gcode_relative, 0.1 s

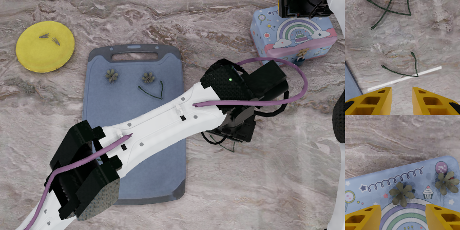R 552 -277 119, 40 1 -91, 5 -100 0, 45. L 274 -108 88, 14 -9 -99, -32 -95 4, 19. Camera -1 -10 871, 36 2 -93, 1 -100 -2

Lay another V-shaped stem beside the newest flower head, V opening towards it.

T1 G91 G1 X0.0 Y0.0 Z0.0 A0.0 B0.0 C0.0 S44.8
T2 G91 G1 X-3.2 Y-6.1 Z-3.7 A0.0 B-0.3 C0.0 S19.2
